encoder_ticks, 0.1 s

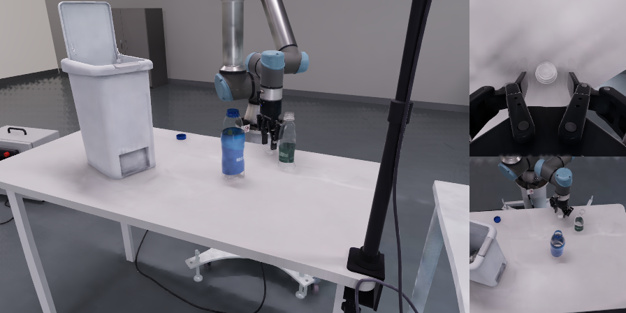R joints 163 -90 -140 -41 90 83, 230 296 34, 0 -1 -100, -18 -98 1, 54. Camera 1030 1127 484, -56 -72 -40, -79 61 0
3902,1029,460,1576,3076,2992,54

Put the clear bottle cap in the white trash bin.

3901,999,449,1618,3076,2992,54
